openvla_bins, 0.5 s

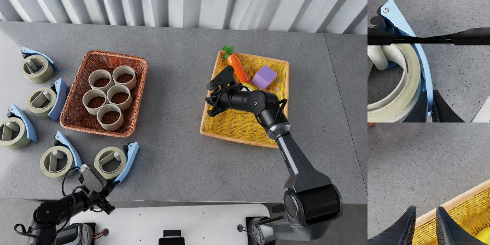R 91 -80 836, -52 -12 85, 68 -65 32, 20. L -219 191 805, 51 -22 83, 71 66 -26, 5. Camera 868, 4 -40 -92

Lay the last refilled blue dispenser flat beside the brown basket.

128 128 128 128 128 128 50 128 128 128 129 127 130 0
